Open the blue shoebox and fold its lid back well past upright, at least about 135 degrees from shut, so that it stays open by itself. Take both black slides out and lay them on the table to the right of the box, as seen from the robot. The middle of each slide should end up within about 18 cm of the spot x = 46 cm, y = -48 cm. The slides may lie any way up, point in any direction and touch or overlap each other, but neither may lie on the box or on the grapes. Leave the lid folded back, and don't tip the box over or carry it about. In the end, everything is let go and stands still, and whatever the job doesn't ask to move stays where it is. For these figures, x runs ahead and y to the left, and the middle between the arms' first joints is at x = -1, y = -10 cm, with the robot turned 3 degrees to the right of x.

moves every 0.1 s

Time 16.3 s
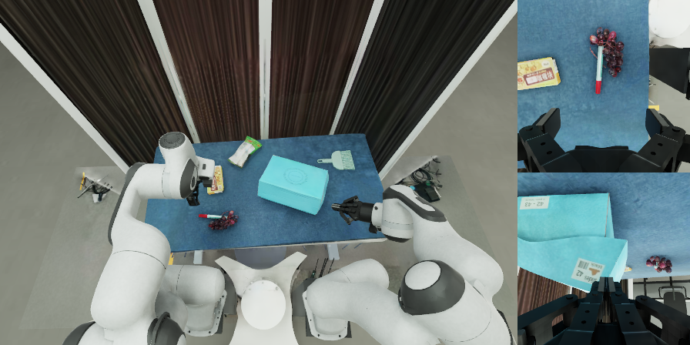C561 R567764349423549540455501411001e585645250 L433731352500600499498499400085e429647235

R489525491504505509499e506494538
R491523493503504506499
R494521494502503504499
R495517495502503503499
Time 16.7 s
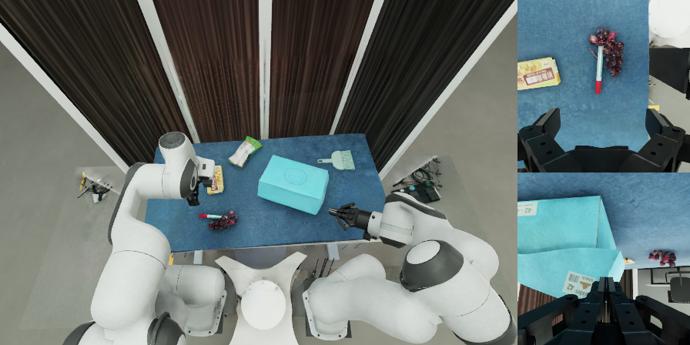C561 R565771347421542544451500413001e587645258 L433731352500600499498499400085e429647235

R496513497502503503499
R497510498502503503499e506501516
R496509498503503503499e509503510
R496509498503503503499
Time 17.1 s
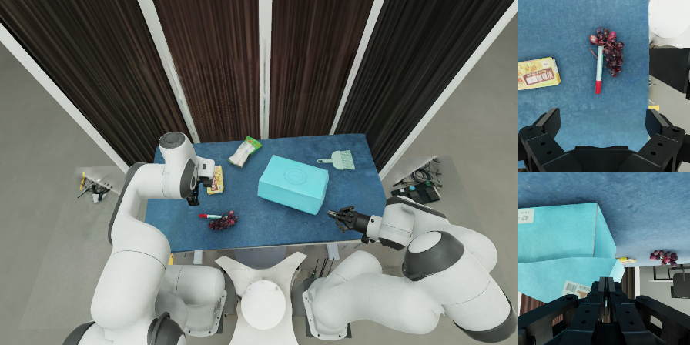C561 R565774346421539546449499414001e590646262 L433731352500600499498499400085e429647235

R496507498502503502499
R495503500502502502499
R495501502502502501499
R495500503
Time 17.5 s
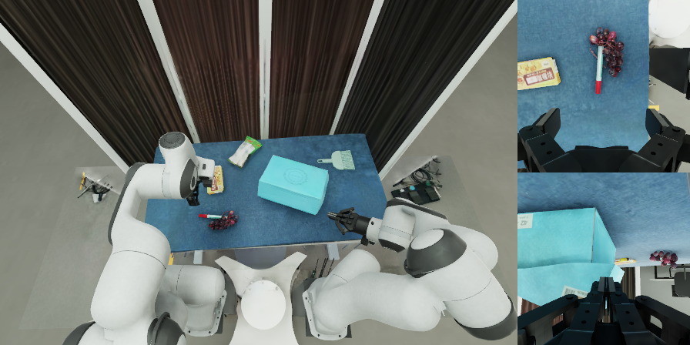C561 R565775345421539547449499414001e591646263 L433731352500600499498499400085e429647235

R495499503
R495499503
R495500501
R495500500
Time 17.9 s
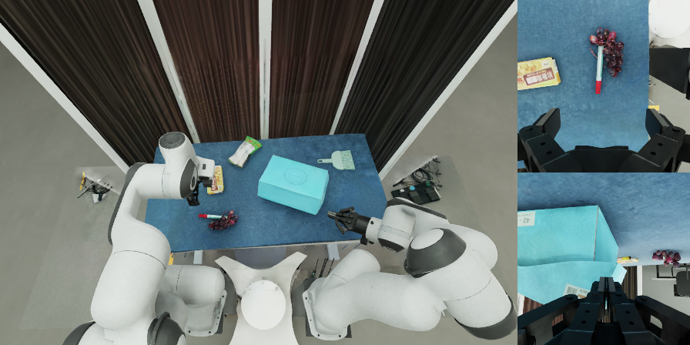C561 R565775346421538548448500415001e591646263 L433731352500600499498499400085e429647235

R495501499
R496501499
R498501499
hold
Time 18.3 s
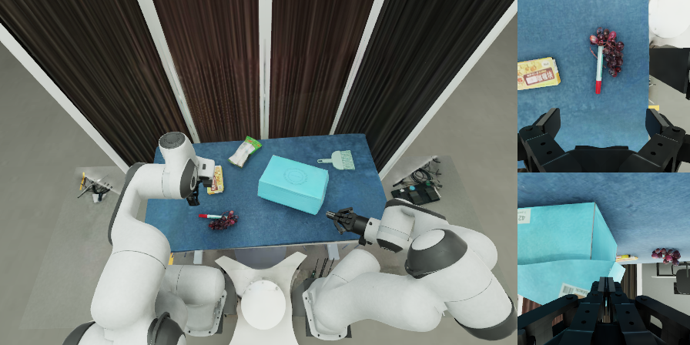C561 R564775346421537549448500415001e592646263 L433731352500600499498499400085e429647235

hold
R502501500
hold
hold
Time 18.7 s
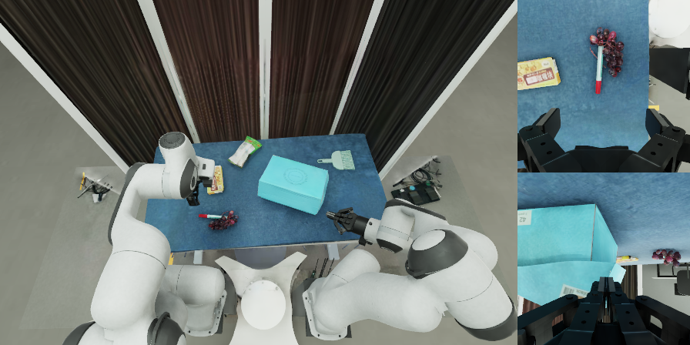C561 R564775346421537549448500415001e592647263 L433731352500600499498499400085e429647235

hold
hold
R496513503501501502499
R491527507503501504499
R489528508503501505499
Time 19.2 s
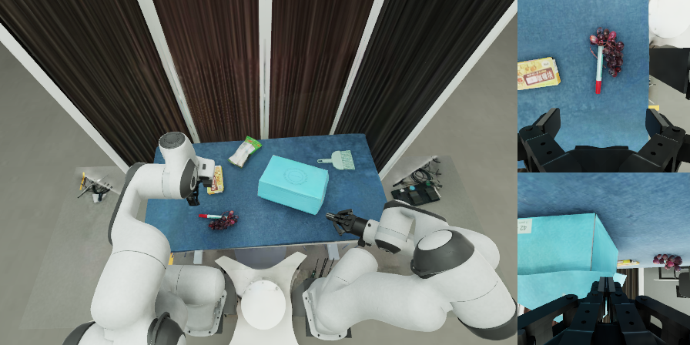C561 R563780345422538550446500416001e598650263 L433731352500600499498499400085e429647235

R483530513505501508499
R481531518506501509499
R479525521505500508499
R476518524505500507499
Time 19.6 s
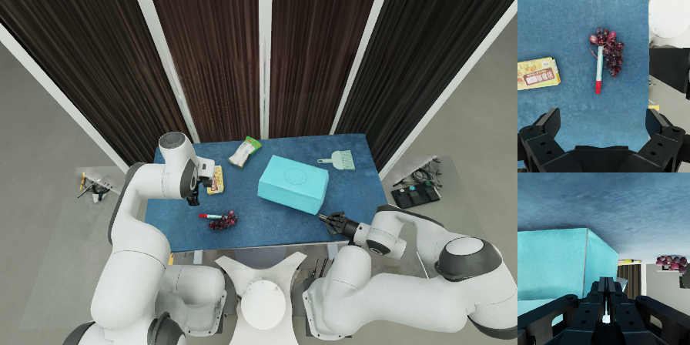C561 R557788348420531552445499416001e614663262 L433731352500600499498499400085e429647235

R481509522504499505499
R487504519504499504499
R497493514503501503499
R502485510503502503499
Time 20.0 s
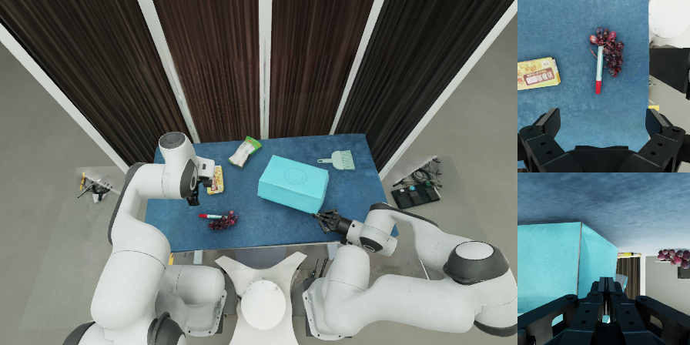C561 R551788351418526552446499416001e622671263 L433731352500600499498499400085e429647235

R506475509503502502499
R506466508504503503499
R507458507503503503499
R507453505502503503499
